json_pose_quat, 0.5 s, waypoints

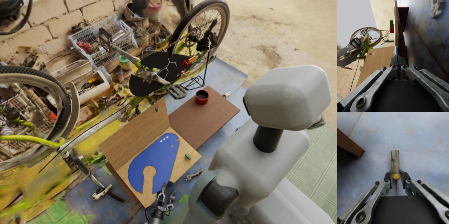R 168 -393 27, 26 -43 -87, -86 -52 0, 22. L 248 214 150, 57 -82 0, -1 0 -100, 3. Camera -18 423 1436, 41 -36 -84, -67 -74 0
{"right": {"position": [0.168, -0.393, 0.027], "rotation": [0.129, 0.841, -0.474, 0.225], "gripper": 0.022}, "left": {"position": [0.248, 0.214, 0.150], "rotation": [0.211, -0.216, 0.675, -0.673], "gripper": 0.003}}

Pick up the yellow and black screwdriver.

{"right": {"position": [0.161, -0.389, 0.019], "rotation": [0.146, 0.800, -0.541, 0.213], "gripper": 0.000}, "left": {"rotation": [0.210, -0.215, 0.675, -0.674], "gripper": 0.000}}
